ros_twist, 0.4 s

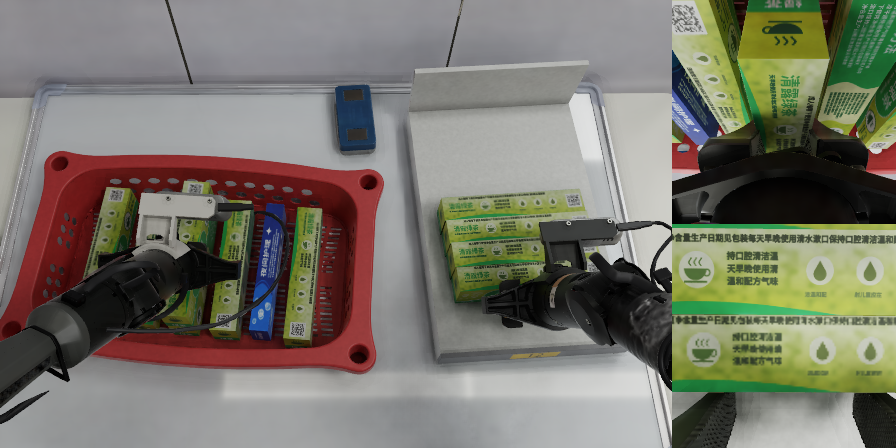R 272 -257 75, 32 0 -95, 3 -100 0, 65. L 343 181 85, 54 -6 -84, 11 99 -1, 26. Camera 7 0 868, 43 -1 -90, -3 -100 0

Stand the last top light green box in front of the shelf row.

right_twist: {linear: {x: -0.060, y: -0.038, z: 0.019}, angular: {x: -0.01, y: 0.06, z: 0.01}}
right_gripper: {position: 0.065}
left_twist: {linear: {x: -0.023, y: -0.078, z: 0.073}, angular: {x: 0.04, y: 0.03, z: -0.29}}
left_gripper: {position: 0.010}
